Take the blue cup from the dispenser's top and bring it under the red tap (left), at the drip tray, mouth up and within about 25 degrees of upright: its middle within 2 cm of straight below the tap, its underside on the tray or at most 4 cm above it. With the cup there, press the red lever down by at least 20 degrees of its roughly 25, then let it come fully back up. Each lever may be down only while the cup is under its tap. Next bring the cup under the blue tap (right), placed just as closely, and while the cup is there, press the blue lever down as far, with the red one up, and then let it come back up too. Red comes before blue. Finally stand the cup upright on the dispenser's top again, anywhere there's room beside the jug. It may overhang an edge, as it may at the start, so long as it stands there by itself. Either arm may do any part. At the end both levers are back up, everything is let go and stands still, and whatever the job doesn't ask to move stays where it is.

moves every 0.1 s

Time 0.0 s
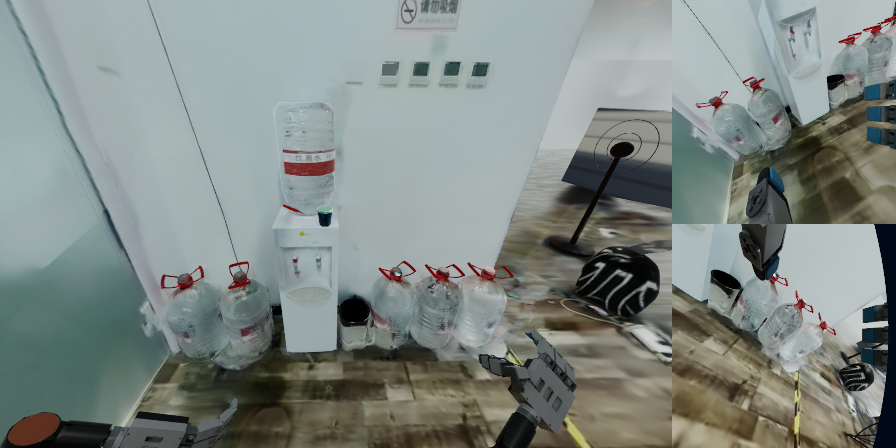C526 R626667359489571569401495489141e620637257 L388693335471538588596506528145e374644247 E500526

B505500503
B510500502
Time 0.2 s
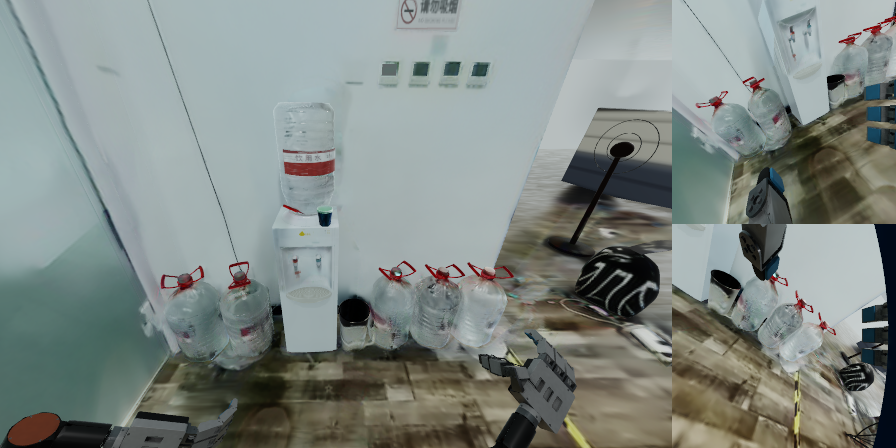C526 R626667359489571569401495489141e620637257 L388693335471538588596506528145e374644247 E500526

B515501501
B519501501
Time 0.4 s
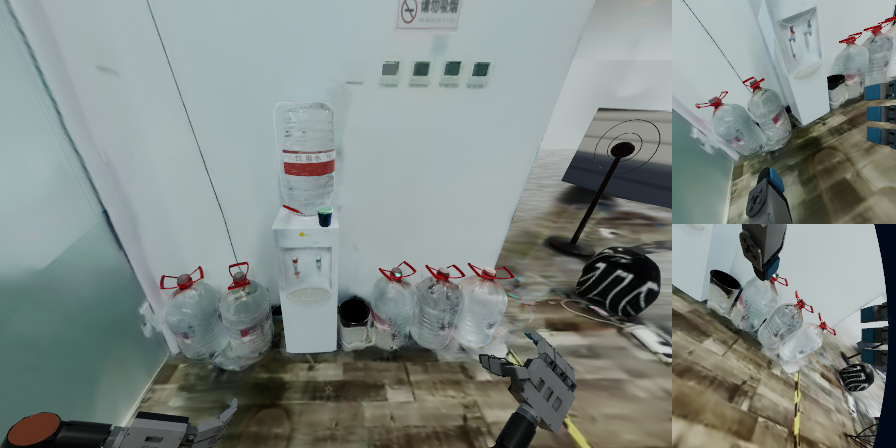C526 R626667359489571569401495489140e620637257 L388693335471538588596506528145e374644247 E500526

B520501501
B521501501
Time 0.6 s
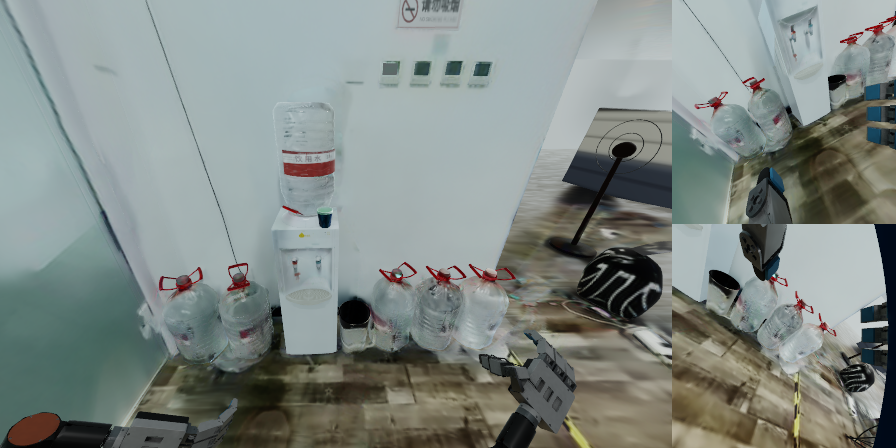C526 R626667359489571569401495489140e620637257 L388693335471538588596506528145e374644247 E500526

B521501501
B521502501
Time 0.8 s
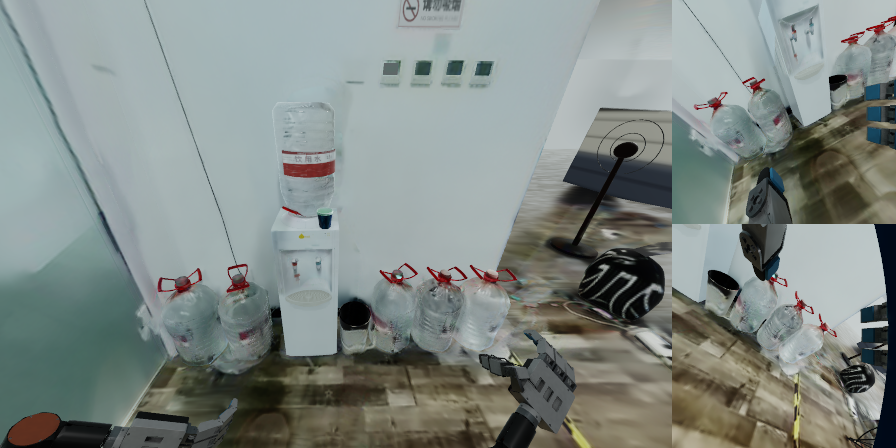C526 R626667359489571569401495489140e620637257 L388693335471538588596506528145e374644247 E500526

B521502501
B521502501
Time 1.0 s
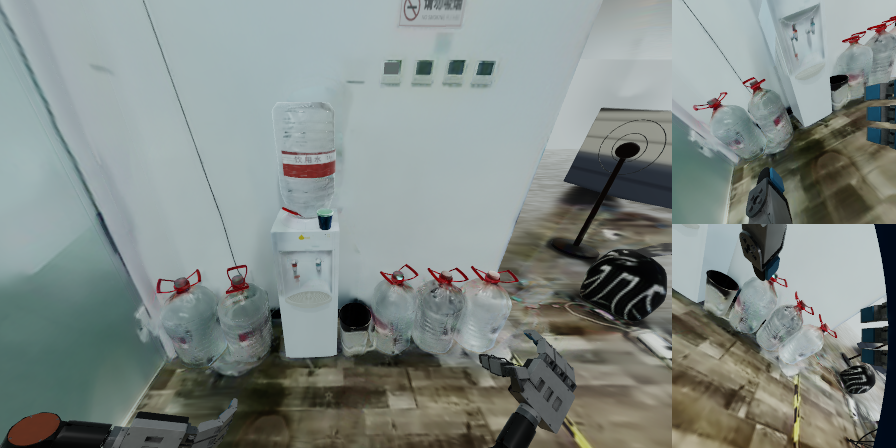C526 R626667359489571569401495489140e620637257 L388693335471538588596506528145e374644247 E500526

B520502501
B520502501
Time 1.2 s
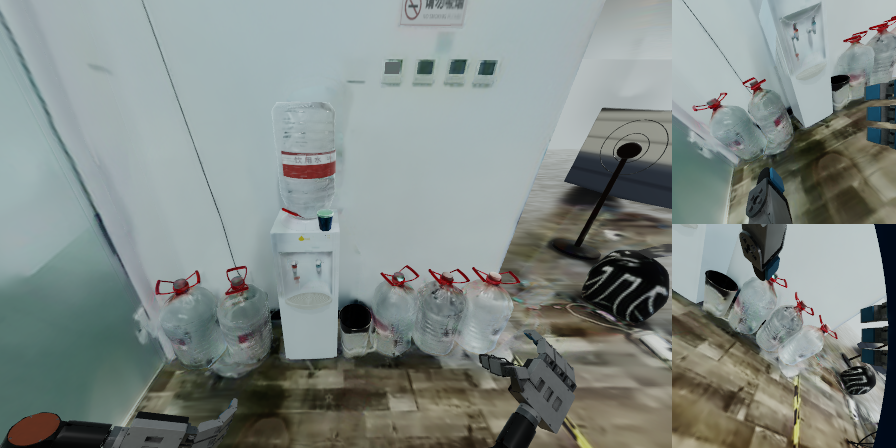C526 R626667359489571569401495489140e620637257 L388693335471538588596506528145e374644247 E500526

B520502501
B521502501
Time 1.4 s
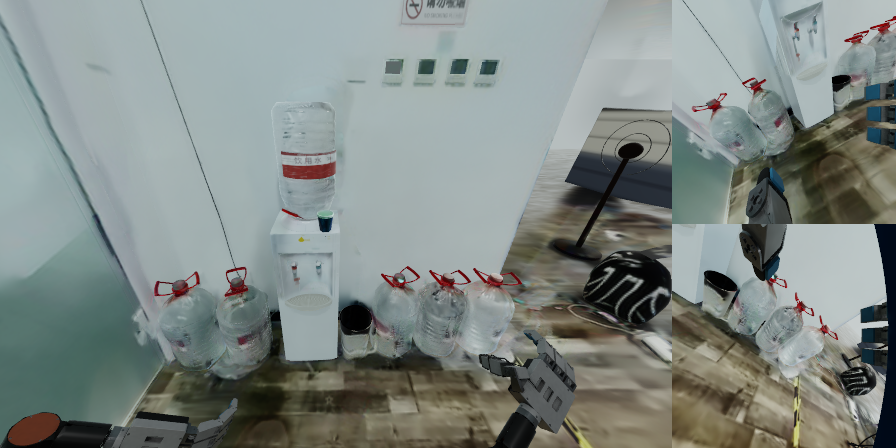C526 R626667359489571569401495489140e620637257 L388693335471538588596506528145e374644247 E500526

B521502501
B521502501
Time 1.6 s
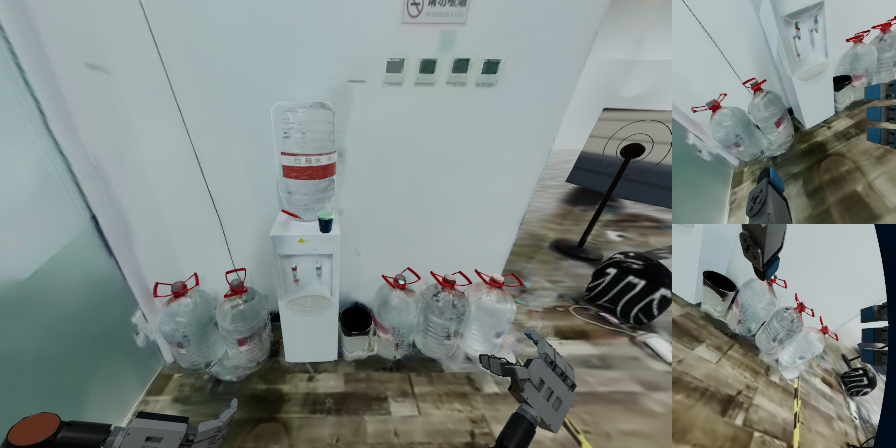C526 R626667359489571569401495489140e620637257 L388693335471538588596506528145e374644247 E500526

B521502501
B521502501
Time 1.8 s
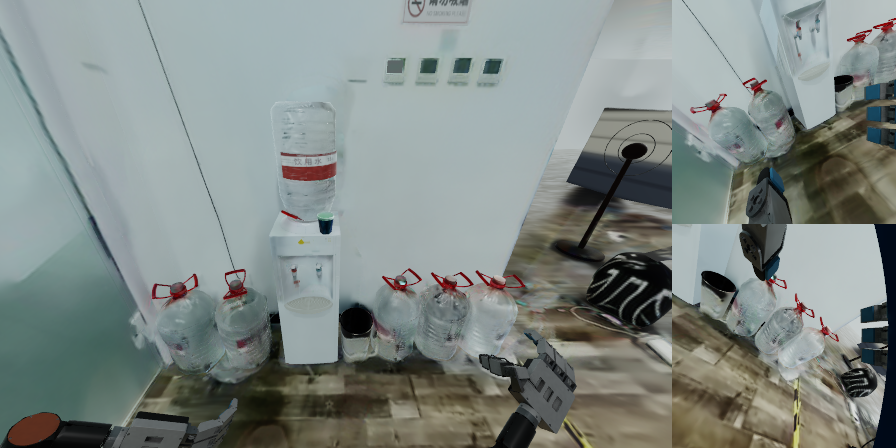C526 R626667359489571569401495489140e620637257 L388693335471538588596506528145e374644247 E500526

B521502501
B521502501
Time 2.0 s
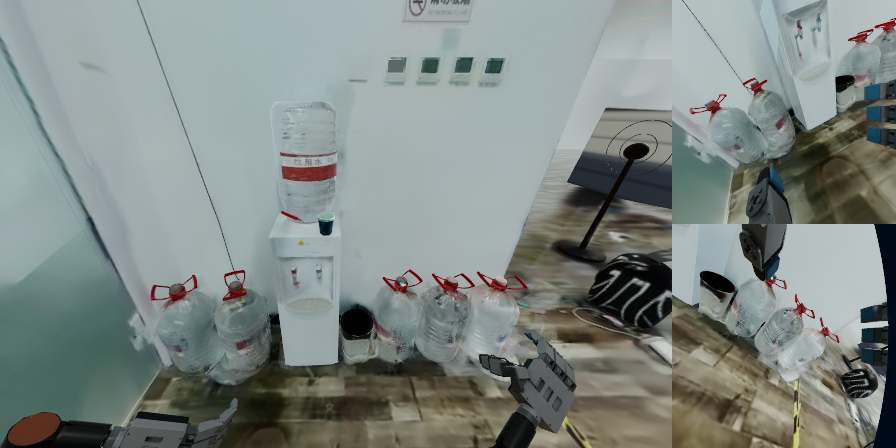C526 R626667359489571569401495489140e620637257 L388693335471538588596506528145e374644247 E500526

B521502501
B521502501
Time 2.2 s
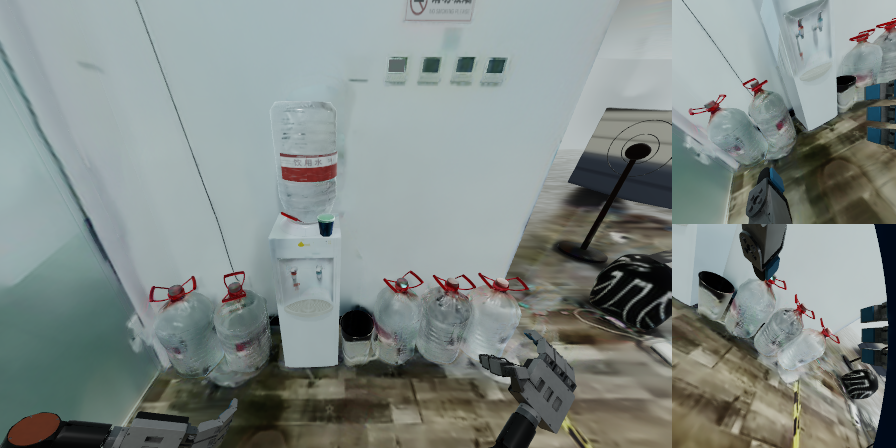C526 R626667359489571569401495489140e620637257 L388693335471538588596506528145e374644247 E500526

B521501501
B521501501
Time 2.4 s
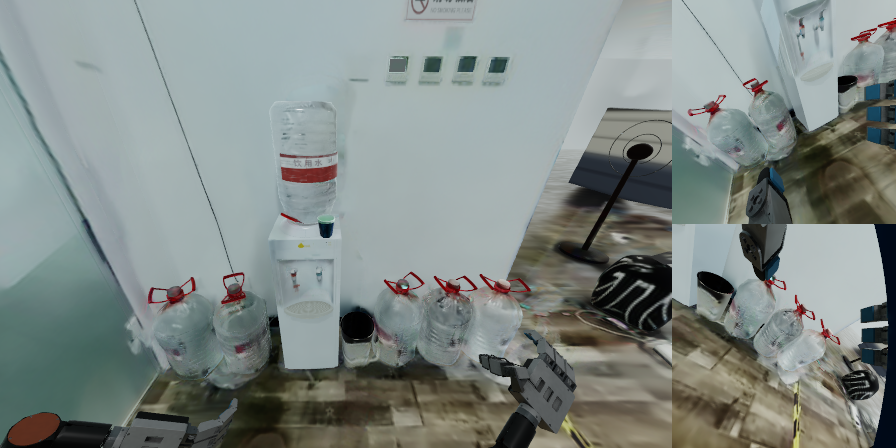C526 R626667359489571569401495489140e620637257 L388693335471538588596506528145e374644247 E500526

B521502501
B521502501
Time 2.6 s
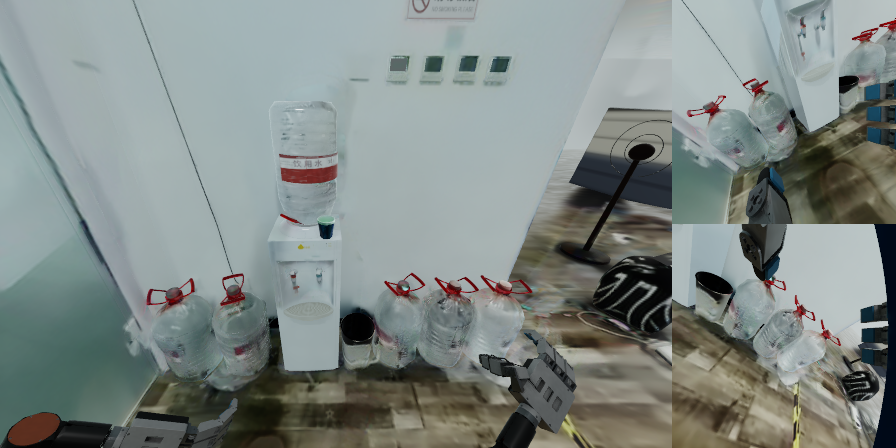C526 R626667359489571569401495489140e620637257 L388693335471538588596506528145e374644247 E500526

B521502501
B521502501
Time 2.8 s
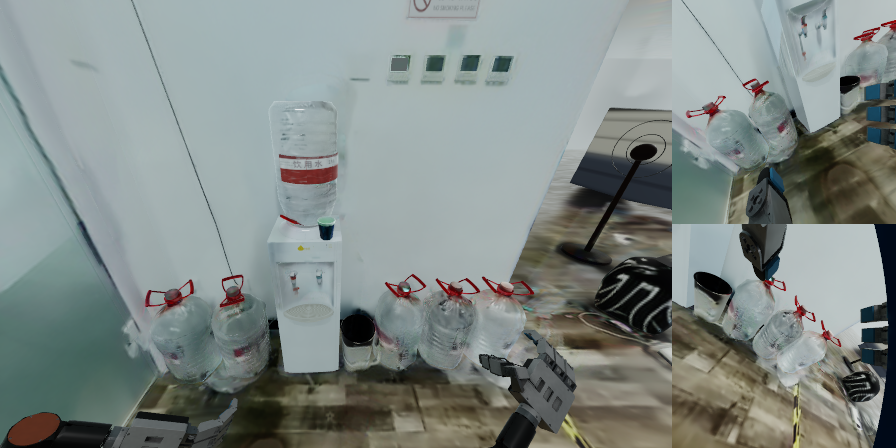C526 R626667359489571569401495489140e620637257 L388693335471538588596506528145e374644247 E500526

B520502501
B520502501
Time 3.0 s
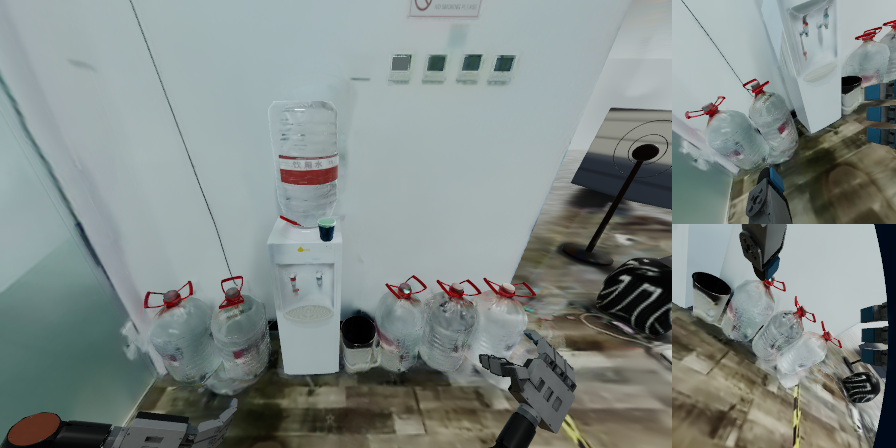C526 R626667359489571569401495489140e620637257 L388693335471538588596506528145e374644247 E500526

B520502501
B521502501
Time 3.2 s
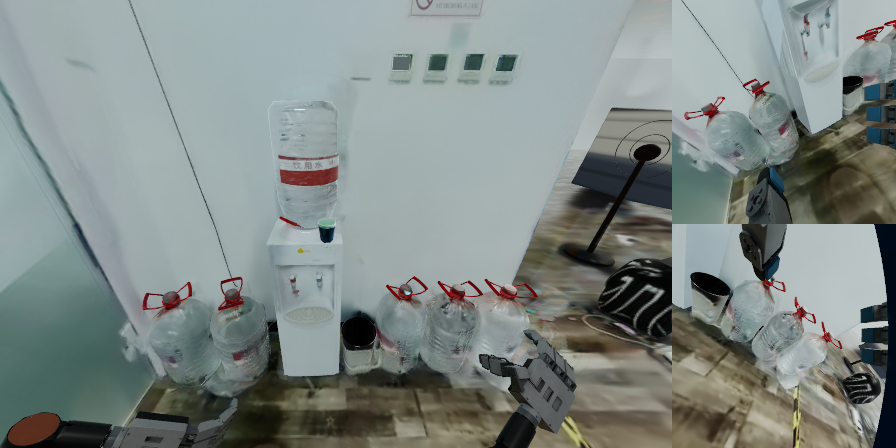C526 R626667359489571569401495489140e620637257 L388693335471538588596506528145e374644247 E500526

B521502501
B521502501
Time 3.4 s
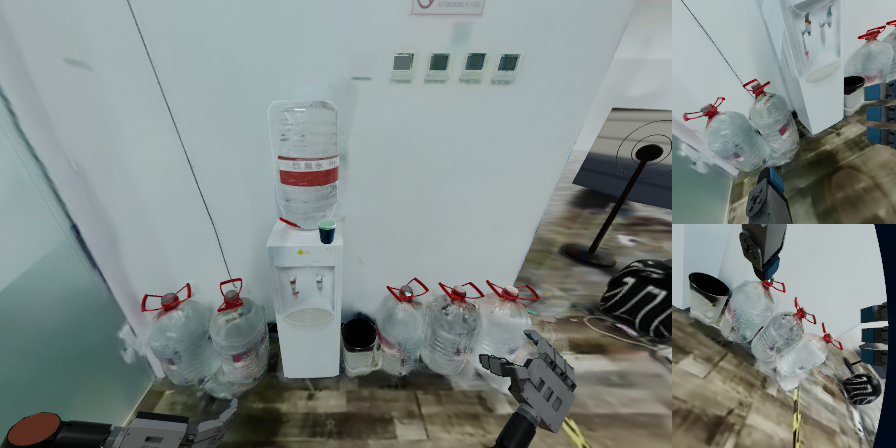C526 R626667359489571569401495489140e620637257 L388693335471538588596506528145e374644247 E500526

B521502501
B521502501
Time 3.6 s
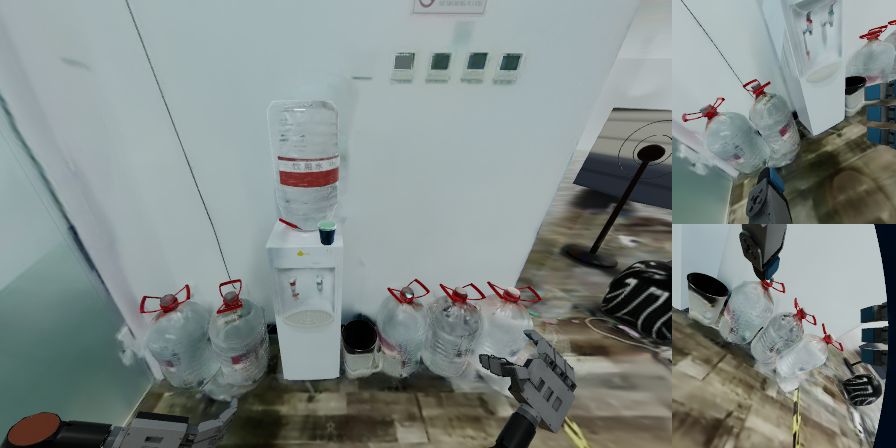C526 R626667359489571569401495489140e620637257 L388693335471538588596506528145e374644247 E500526

B521502501
B521502501
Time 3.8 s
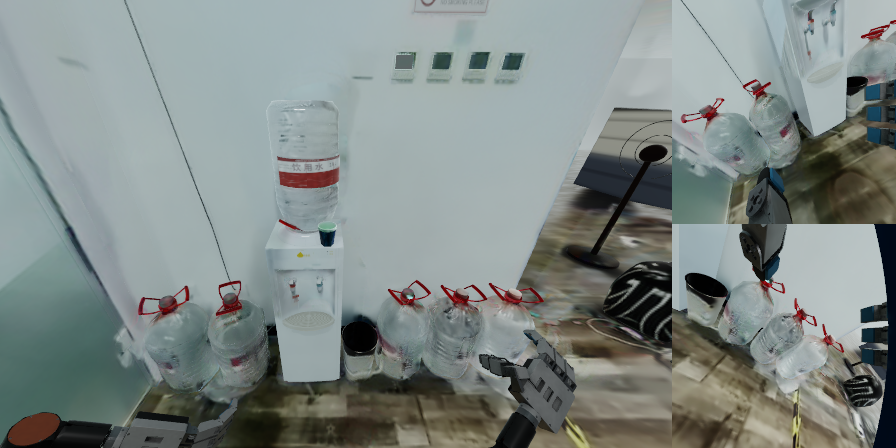C526 R626667359489571569401495489140e620637257 L388693335471538588596506528145e374644247 E500526

B521502501
B521502501
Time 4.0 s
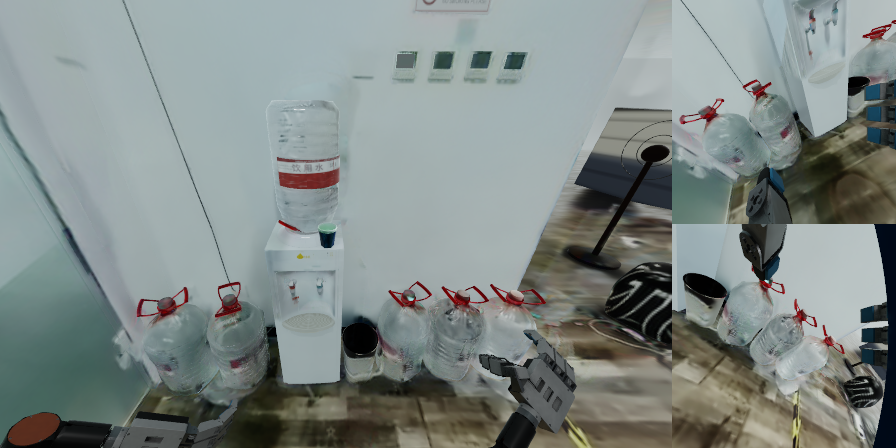C526 R626667359489571569401495489140e620637257 L388693335471538588596506528145e374644247 E500526

B521501501
B521501501
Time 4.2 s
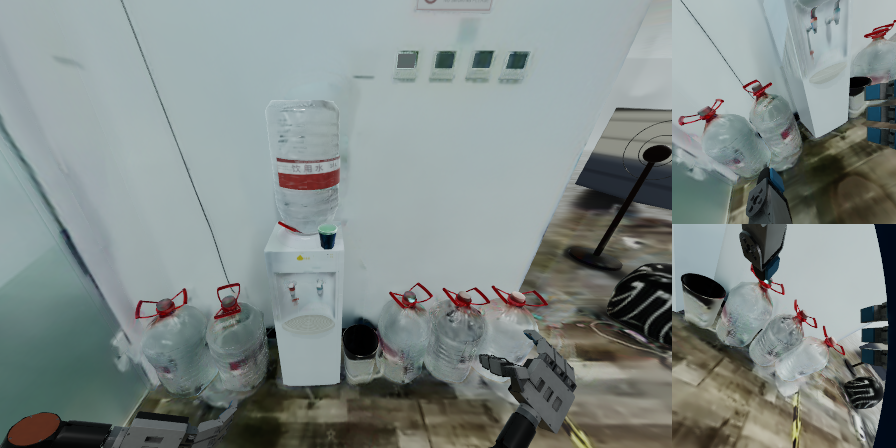C526 R626667359489571569401495489140e620637257 L388693335471538588596506528145e374644247 E500526

B521501501
B521502501
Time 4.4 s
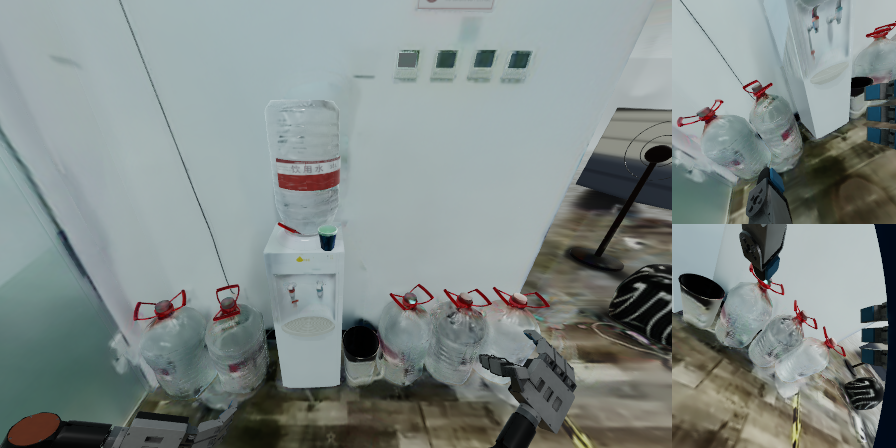C526 R626667359489571569401495489140e620637257 L388693335471538588596506528145e374644247 E500526

B521502501
B521502501
